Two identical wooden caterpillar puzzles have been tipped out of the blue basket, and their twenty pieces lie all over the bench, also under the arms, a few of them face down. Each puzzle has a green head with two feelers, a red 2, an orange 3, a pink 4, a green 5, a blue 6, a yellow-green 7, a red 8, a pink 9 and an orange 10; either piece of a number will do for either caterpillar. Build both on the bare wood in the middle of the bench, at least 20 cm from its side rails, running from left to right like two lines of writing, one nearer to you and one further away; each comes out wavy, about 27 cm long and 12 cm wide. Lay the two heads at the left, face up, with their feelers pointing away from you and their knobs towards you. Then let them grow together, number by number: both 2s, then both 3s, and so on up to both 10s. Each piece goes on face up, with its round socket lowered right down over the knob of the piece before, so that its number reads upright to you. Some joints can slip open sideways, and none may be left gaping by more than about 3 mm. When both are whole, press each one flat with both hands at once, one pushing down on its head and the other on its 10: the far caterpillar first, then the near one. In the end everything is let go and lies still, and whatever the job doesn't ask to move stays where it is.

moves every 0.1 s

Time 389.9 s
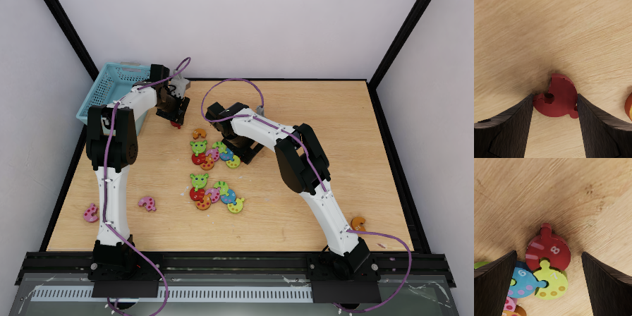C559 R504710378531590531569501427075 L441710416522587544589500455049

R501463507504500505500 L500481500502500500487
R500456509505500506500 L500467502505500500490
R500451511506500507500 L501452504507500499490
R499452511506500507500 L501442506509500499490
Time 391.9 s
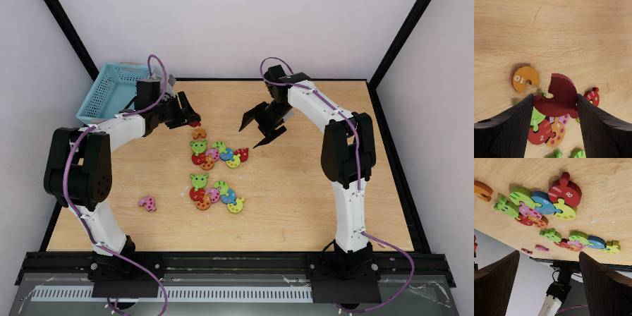C559 R508687379458591502563531429069 L461685398551557564582444484049

R489465491488490534500 L533466485506489469490
R489465492488490534500 L532465486506489469490
R490467493488491535500 L531465486507488469490
R492467492488492534500 L529465486507487470490
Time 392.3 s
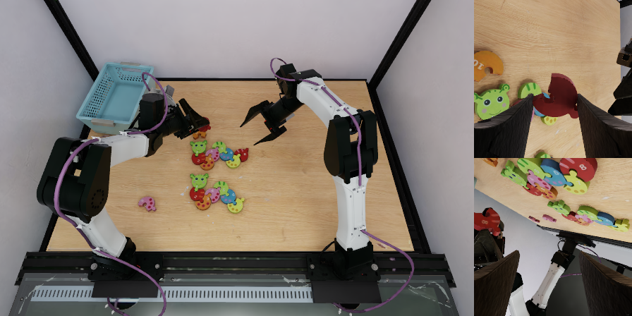C559 R508680378435575489558540429069 L471682390557543570564424494049

R493466493489493533500 L527464486507487470490
R493465495490493532500 L526463486507486469490
R494467496492494529500 L524462486507486469490
R495469497492495527500 L523464485507486469490
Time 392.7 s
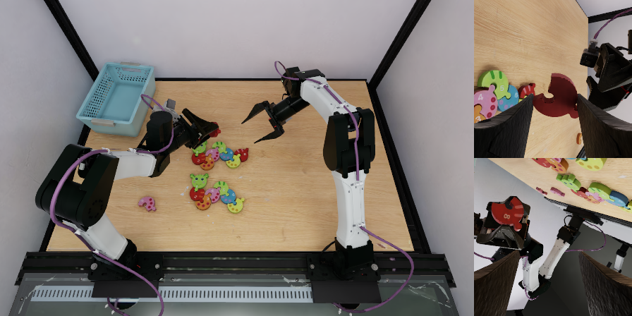C559 R508676378423561481554545428069 L479679383557531576547412500049

R495473498494497523500 L522467485506486471490
R496476500495498519500 L519469486506486473490
R496478501497499515500 L516473488505487476490
R496480502498500513500 L513478489504488478490
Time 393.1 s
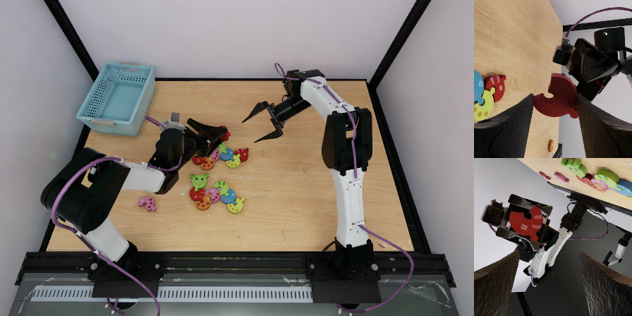C559 R508674377418552476551547428069 L487676377555519581527404504049

R496481502498500512500 L510481491504489481490
R496483502498501511500 L508484492503491483490
R497483502497501511500 L503489496503493488490
R497485503498501510500 L502489496503494489490
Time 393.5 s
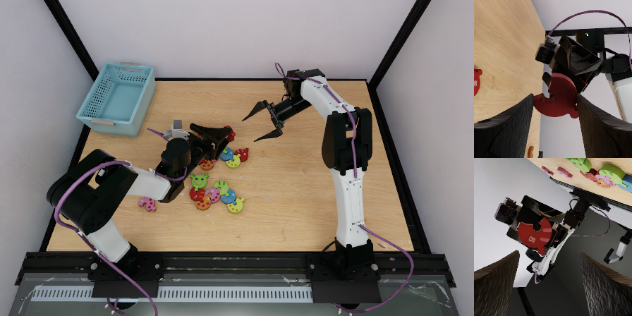C559 R507672377416549476549549428069 L491672374551509586512401504049

R497488502498501508500 L502491495503494490490
R497491501499500506500 L503493494502496492490
R497494500499500504500 L503494493501496492490
R498497500 L502494494501496493490
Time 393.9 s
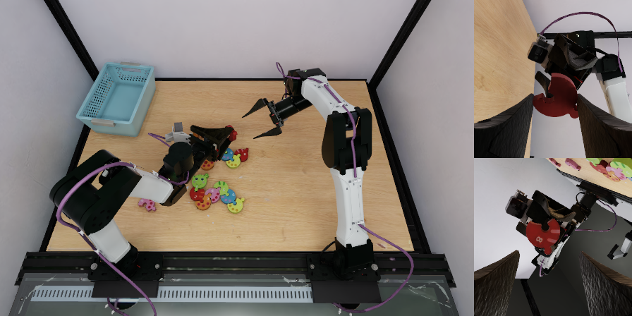C559 R507670377413543476546551427069 L493670373549506587506400503049

L502495494502497493490
L503496493502498494490
L503497494502498495490
L501499495501498496490
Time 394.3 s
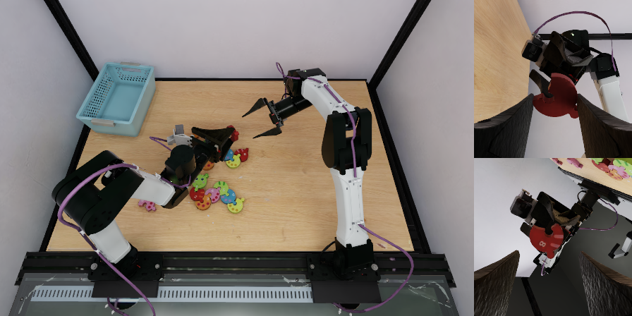C559 R507669377413542476545551427069 L494668371548503588503400502049

L501500496501499497490
L499501497
L498502497
L499502497
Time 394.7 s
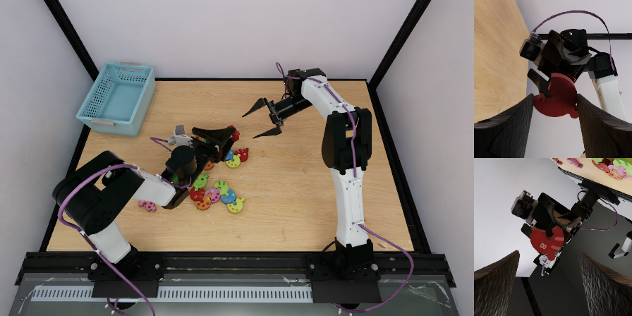C559 R507669377413542476545551427069 L494668371548502588502400502049

L499502497
L499501498
hold
L500498499
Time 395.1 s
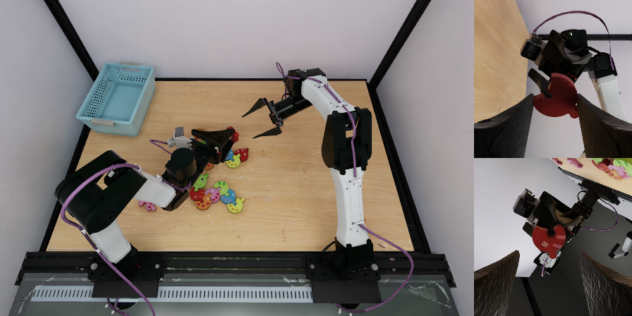C559 R507669377413542476545551427069 L494668371547501588500400501049

hold
hold
hold
L500502500
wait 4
R492497498502500500500
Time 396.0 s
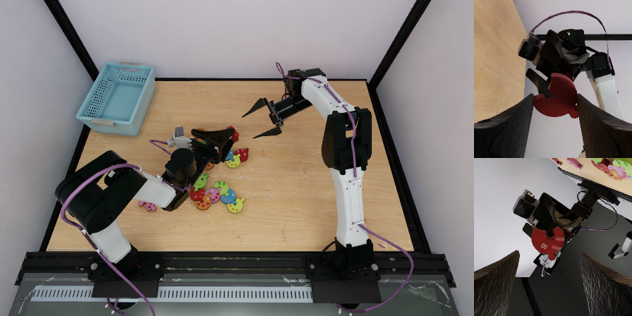C559 R507669377413543476545551427069 L494668370547501588500400501049

R483493496504500500500
R478493493504501500500
R475491488503500500500
R480484489504500501500
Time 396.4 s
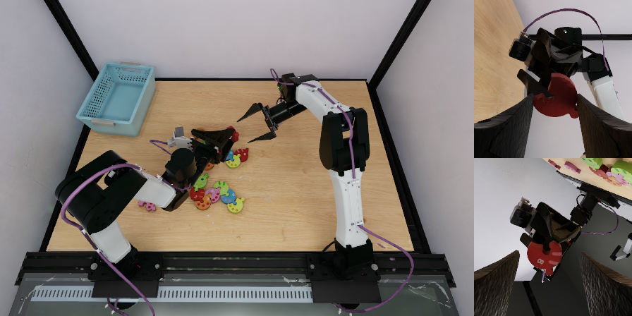C559 R502674376414544475546549426069 L494668370547501588500400501049

R484479491505500502500
R488480493505501502500
R491482492504501502500
R490483491503500501500
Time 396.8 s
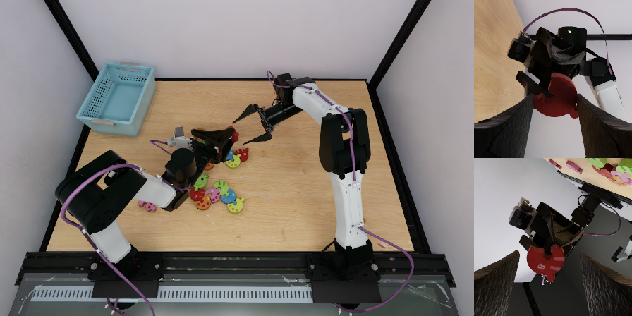C559 R499673374413544476546549426069 L494668370547501588500400501049

R489483491503500501500
R490482492503500501500
R491483490503500501500
R491482490503500501500
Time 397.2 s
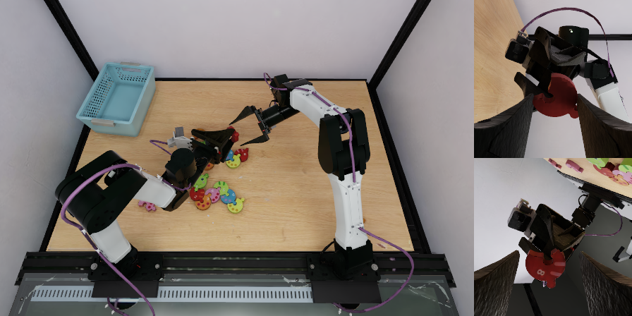C559 R497674373414544475546548425069 L494668370547501588500400501049

R492483491503500501500
R493483492504500502500
R495483493504500502500
R497483494504500502500
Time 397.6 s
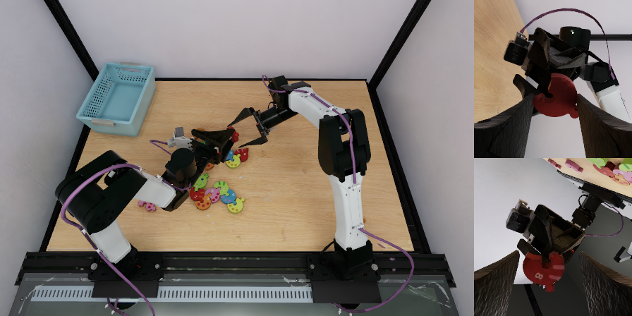C559 R496674372414544475546547425069 L494668370547501588500400501049

R497481495504499502500
R497481495504499502500
R497481494504499502500
R497482495504499501500
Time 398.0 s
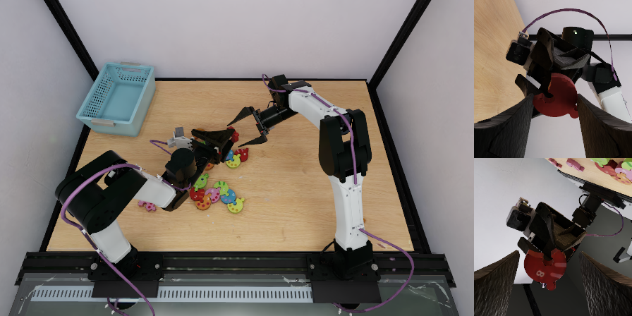C559 R495672371413544476546549426069 L494668370547501588500400501049

R498486496
R499495498
R501503500
R501506501
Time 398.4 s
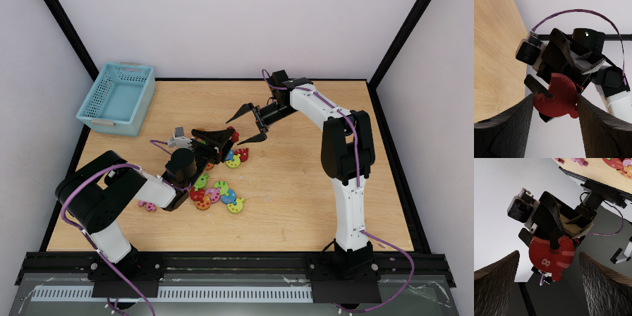C559 R495668370413543477545552428069 L494668370547501588500400501049

R501506500
R501505501
R501505501
R501505501
R501505501
R500505502
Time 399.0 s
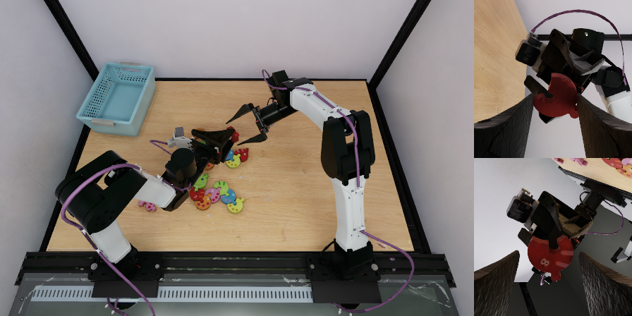C559 R495668370413544476546551427069 L494668370547501588500400501049

R500505502
R500507502
R500509502
R500507502499500500490
R500505501500500501490
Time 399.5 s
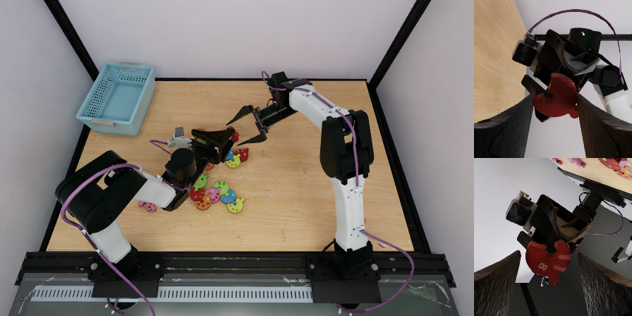C559 R495670370413544476546550427062 L494668370547501588500400501049

R500503501500500501471
R500502501501500501477
R500502501501500501484
R500502501501500501489
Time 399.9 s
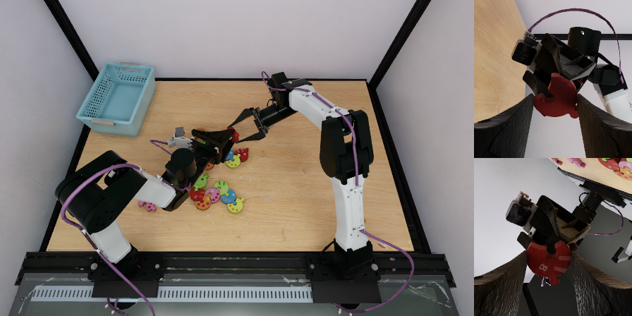C559 R495670370413544476546550427049 L494668370547501588500400501049

R500502501501500501489
R500502501501500501489
hold
hold
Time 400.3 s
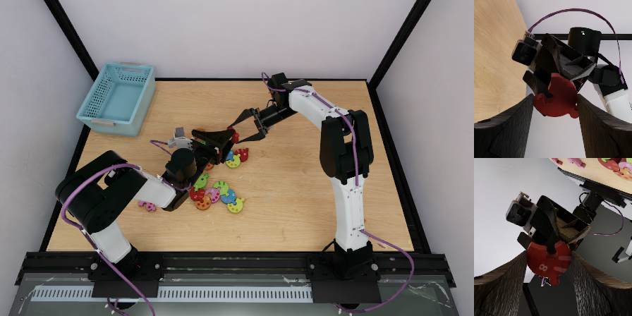C559 R495670370413543476546550426049 L494669370547502588501400502049

L500498501
L500498501
L500498501
L500497500
L500497500
L500497501
L500497500
L500497500
L500498500
L500498500
L500498500
L500497500500500499514
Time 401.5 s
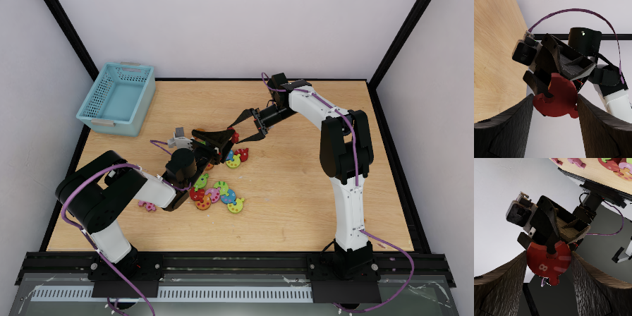C559 R495670370413543476546550427049 L494669370547502588501400502049

L500498500500500499514
L499496499501500499512
R500499498497501499490 L498494498
R502500497495501498490 L490492493502501498500
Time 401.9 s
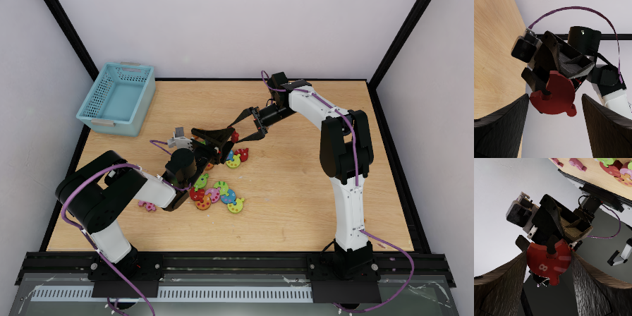C559 R495670371413543477545554429049 L494668370547501588500400501061

R504500497495500498490 L481490488502501498500
R511500502495501499490 L474492483
R517501506495501499490 L471492481
R516499507498500500490 L478502483500503504500
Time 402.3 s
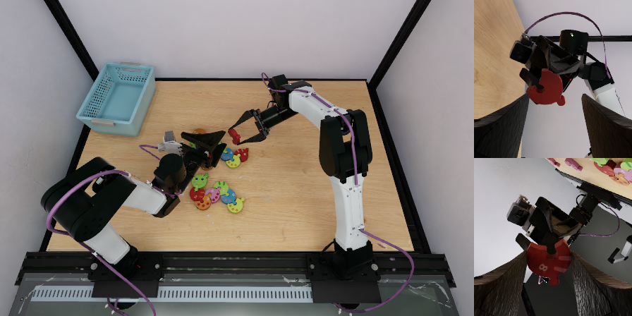C559 R496673371413544475546551428049 L486667366546500589500400500061

R513494507502499501490 L486514485497505509500
R507493499506495502490 L488519485497508515508
R502494492510492503490 L486527483497510521508
R502498489514489504490 L480533478497511526512
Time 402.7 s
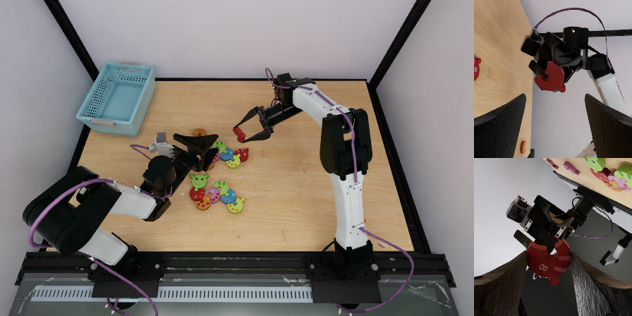C559 R499673373413544476548558434049 L481669363549504587508400500069

R504502487517487505490 L477535475497513529507
R504503486518485505490 L476536473497514531510
R503504486520484506490 L475538472497515532506
R503503486521484506490 L475540471496515532508
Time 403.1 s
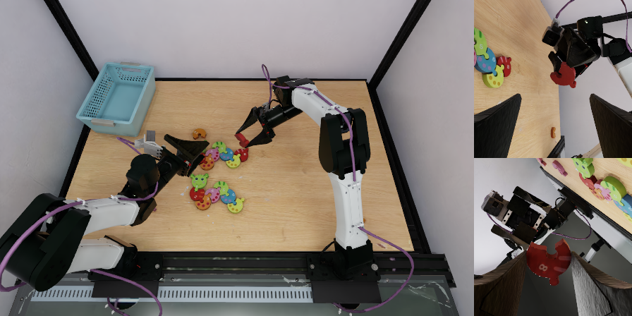C559 R501675370414544473551569449049 L473671359553511584527404496080

R502502484521484506490 L474544469495515532505
R502502483521484505490 L474542470495515532500
R502504482521483505490 L474540470496515531500
R503504482521483505490 L474538470496515531500
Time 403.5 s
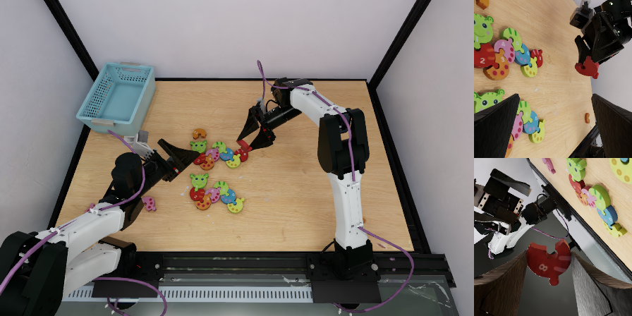C559 R502677367415544470552581473049 L464675355555523581550414490084

R504504481521483504490 L474535471496515530500
R504503482521484504490 L473533470496515530500
R504502481522484504490 L473530471497515529500
R504501482523484505490 L473526472497516529500
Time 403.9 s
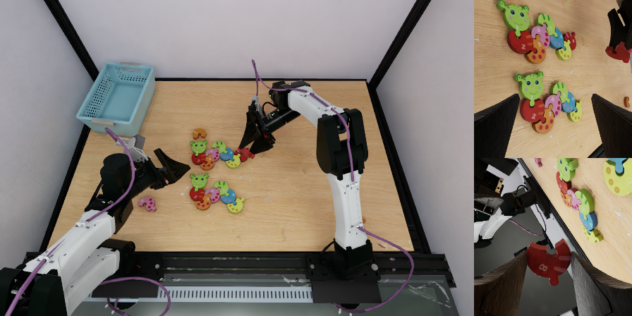C559 R503681364417546467549587497049 L455682349553537576570430486084

R503499484525483505490 L474525472498516528500
R502495487527483506490 L474524472498516528500
R502493489529483507490 L473524472498516528500
R502493488528483507490 L473522472498515528500
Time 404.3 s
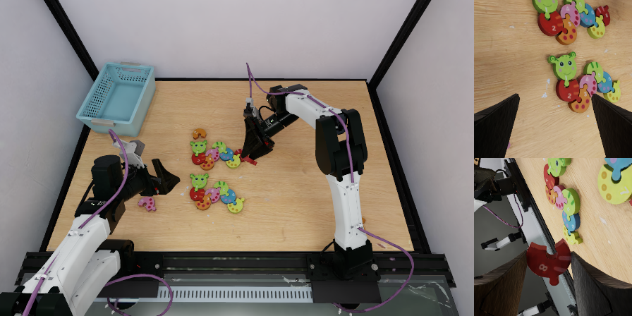C559 R504686360420548464542587524049 L445688343547551572586454477084

R503493488528484507490 L472521474498514527500
R503494488527484506490 L473520474497513525500
R503495487526484506490 L473519476497512524500
R502494488527484506490 L477517478497511521500
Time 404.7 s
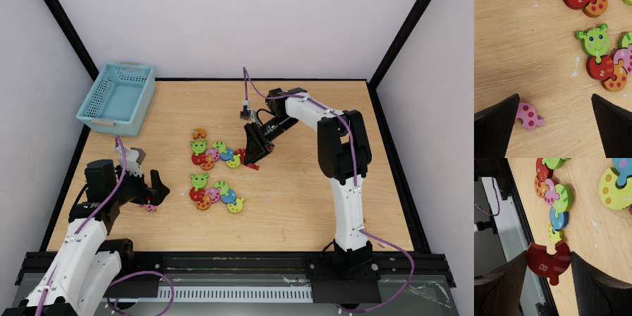C559 R505688357422551464533583545049 L437693338541560569591472470084

R502495488526483506490 L480514480498510519500
R503495488526483506490 L483511482498509516500
R502495490526484506490 L485511483497508514500
R503496488526484506490 L487511484497507512500
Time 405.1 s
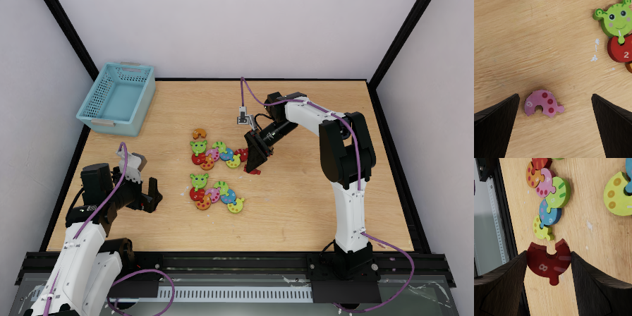C559 R506692353425554463518571567049 L431695335534566567592490463084

R503495489526484506490 L490510484496506511500
R502495490527484507490 L491509485497506509500
R502495491527484507490 L493509486496505507500
R502497491526484506490 L494509487496504505500
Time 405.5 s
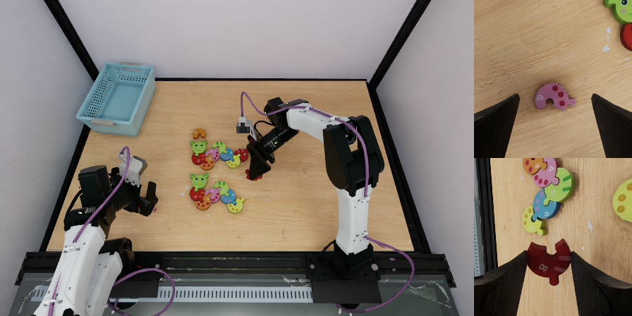C559 R508694349427557464504557582049 L428696334530567567592499460084

R502496492526484506490 L496510487495503504500
R502497492526484506490 L498509488495503502500
R502497491526484506490 L500508488495502501500
R502497491526484506490 L501508488494502500500
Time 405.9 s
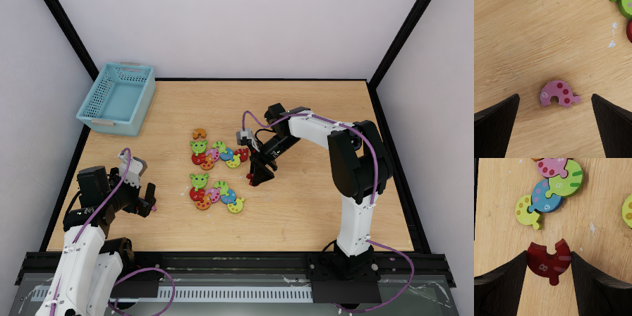C559 R509696346428560465490541591049 L427696334529568567591502459084

R501497492527484507490 L502508488494502500500
R501497493526484507490 L502508489494502500500
R501498493526484507490 L502507490495501499500
R500498494524486506490 L502504493497501499500
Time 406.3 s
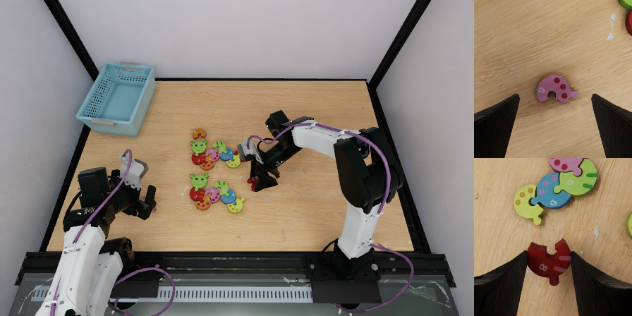C559 R510698343429563468474520595049 L427697332530570565591501458084

R499498493522487505490 L502502496
R496500493517491504490 L502501498
R493502493513494503490
R492504493508497501490
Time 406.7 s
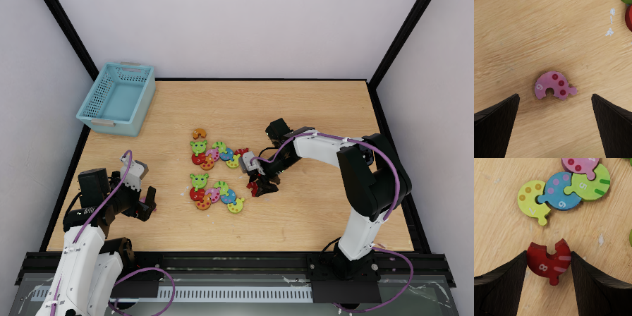C559 R510701339430564470464504593049 L427698331530572563591500458084

R491503494505498500490
R493500497504500500490
R494499497
R495500496
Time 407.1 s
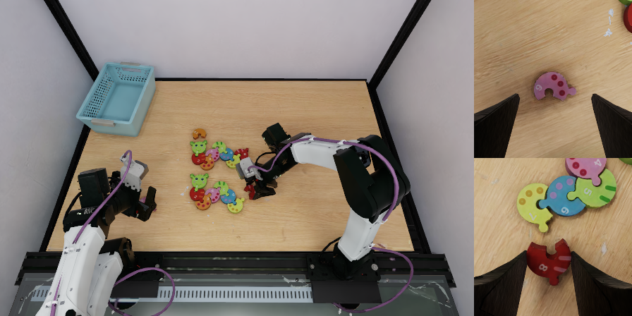C559 R508704338430565471461500592049 L427698331530571563590500457084

R496498496
R495497496
R496498495500501499490
R497498494
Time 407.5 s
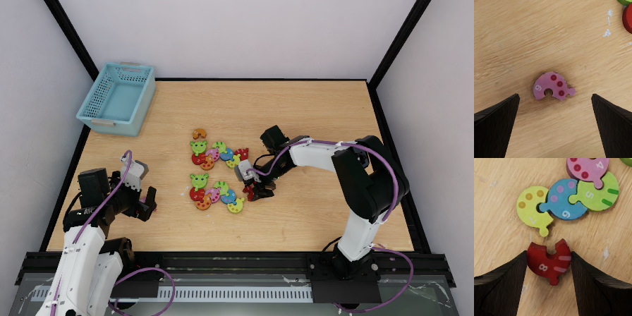C559 R507705337430565471461499592049 L427698331531571563590499457084

R497498494
R499497495
R499496496
R500495497
